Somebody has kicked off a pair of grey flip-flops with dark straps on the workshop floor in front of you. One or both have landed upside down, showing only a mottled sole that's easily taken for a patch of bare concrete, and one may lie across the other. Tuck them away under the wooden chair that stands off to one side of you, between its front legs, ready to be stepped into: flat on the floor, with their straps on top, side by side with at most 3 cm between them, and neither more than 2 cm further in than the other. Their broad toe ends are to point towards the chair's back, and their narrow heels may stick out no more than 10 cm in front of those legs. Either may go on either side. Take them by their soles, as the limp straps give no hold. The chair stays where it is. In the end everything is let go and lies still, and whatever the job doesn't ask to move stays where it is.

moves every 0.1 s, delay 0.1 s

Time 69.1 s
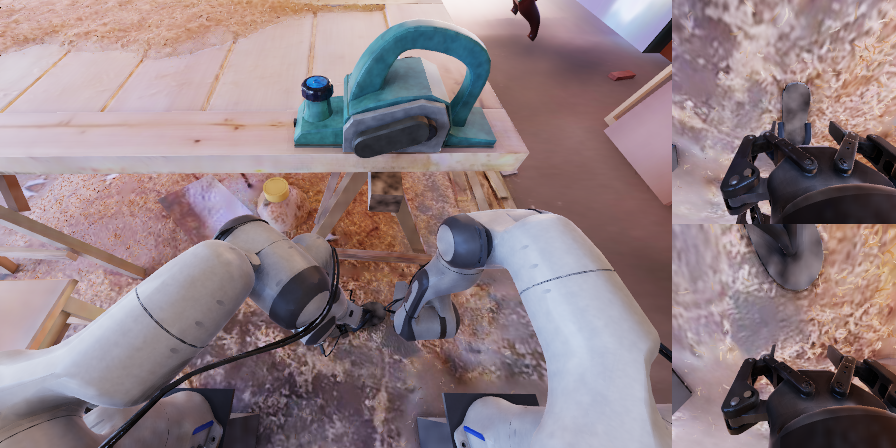C556 R575775323499600498528502596087e577608315 L503765314509600503463500593088e475600296

L488529493
L487537493500501500500
L491541496
L496540500
L500534502502501498500
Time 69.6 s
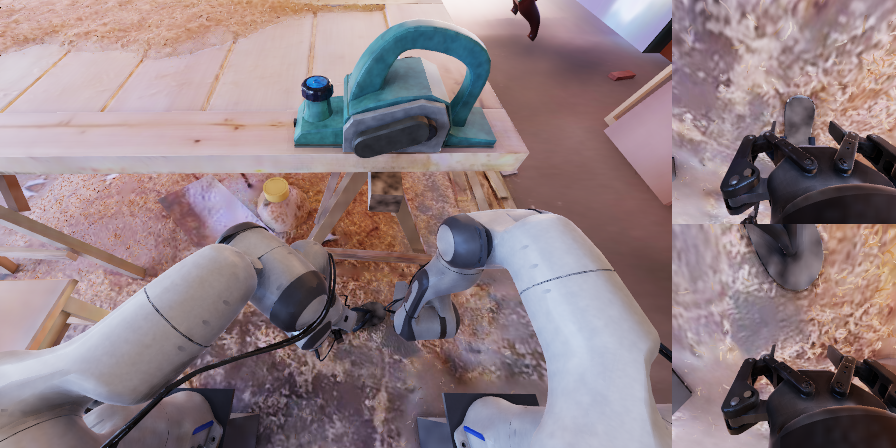C556 R575775323499600498528502596087e577608315 L498773311507600501463502593088e473606296

L503530504503501498500
L505526505503501498500
L506524506502501498500
L506521505502501498500
L505520504
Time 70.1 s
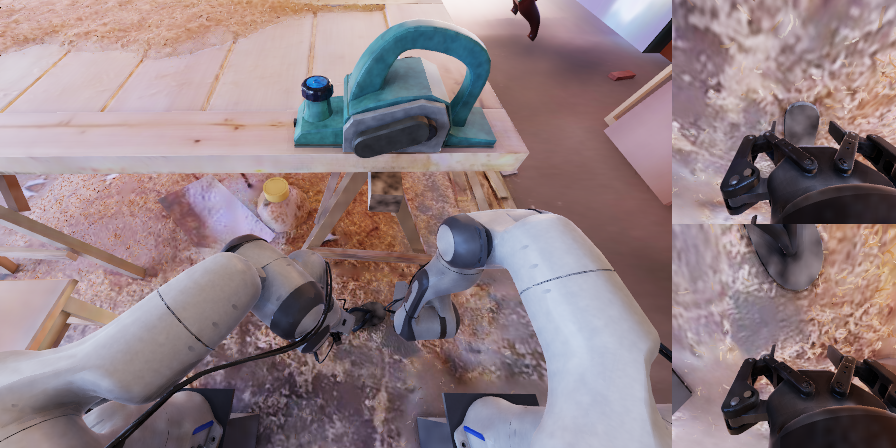C556 R575775323499600498528502596087e577608315 L497780311507600502463501593088e472614294

L504520503
L503518503
L503517502
L503515502
L503513502
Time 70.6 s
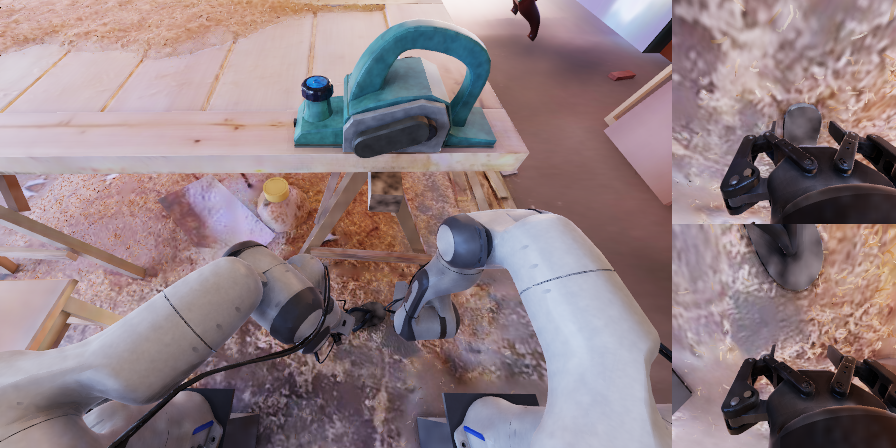C556 R575775323499600498528502596087e577608315 L497784311508600502463501593088e471617293

L503511502
L503510502
L503509502
L503508502
L503507501
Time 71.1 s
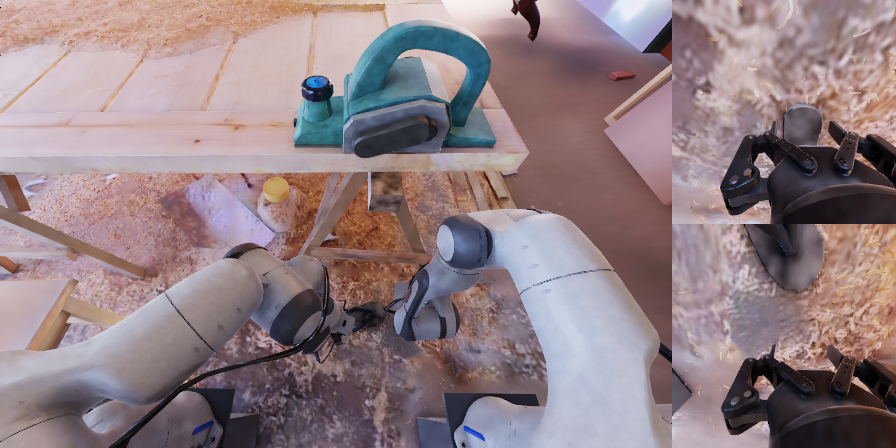C556 R575775322499600498528502596087e577608315 L497785311508600502463501593088e470619293

L502506500
L501504500
hold
hold
L500498501
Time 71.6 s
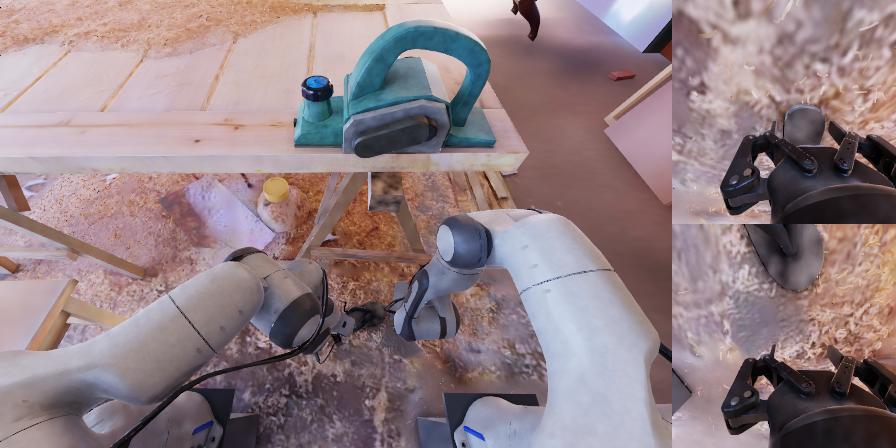C556 R575775322499600498528502596087e577608315 L498787311509600503464501593088e470621292

L500498501
L499498500
L499498500
L499498500
L499498500
L499498500
L499498500
L498498500500500501460
L498498499500500501460
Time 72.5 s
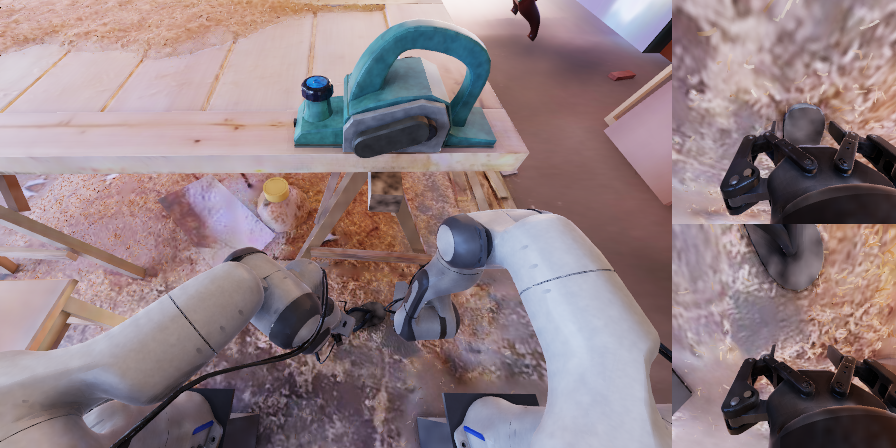C556 R575775322499600498528502596087e577608315 L498787311509600503464501593087e470621292

L498498499500500501460
L498498499500500501460
L498498499500501500460
L498498499500501500460
L499498499500501500460
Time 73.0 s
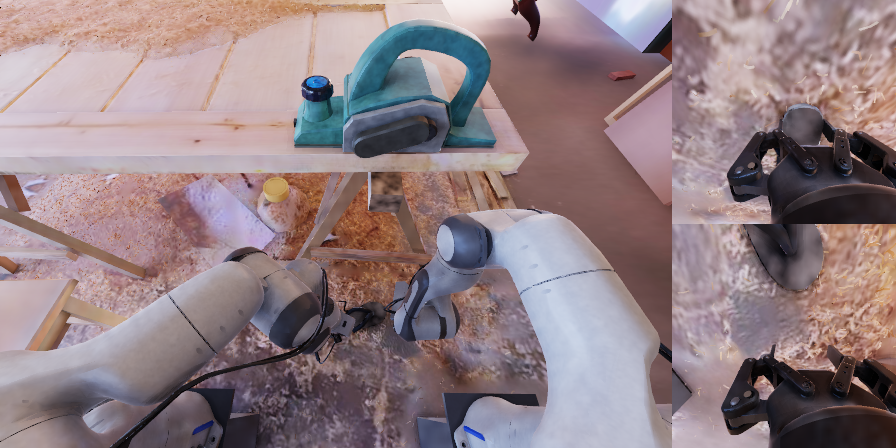C556 R575775322499600498528502596087e577608315 L498787311509600503464501593067e470621292

hold
L500492500
L501485501
L497479499500496499490
L493475498499491499490
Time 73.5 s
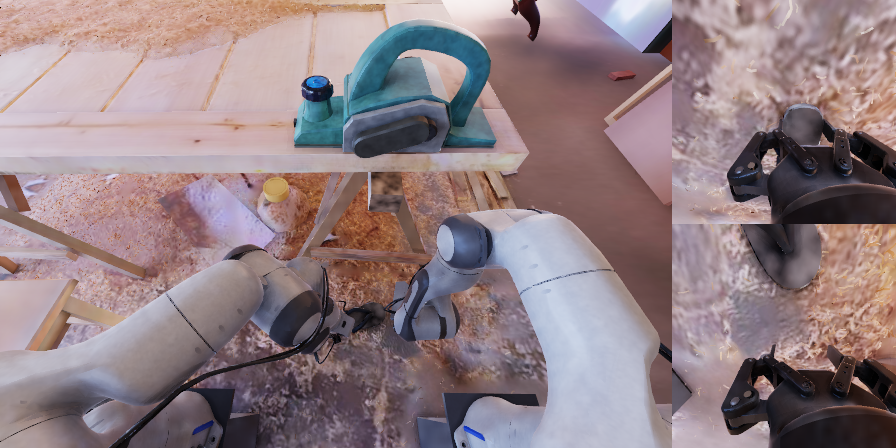C556 R575775322499600498528502596087e577608315 L497785311508600502464501593068e470619293

L482475493498485498490
L472477490497480497490
L463480487496476497490
L457482486496473497490
L470487490497480497490
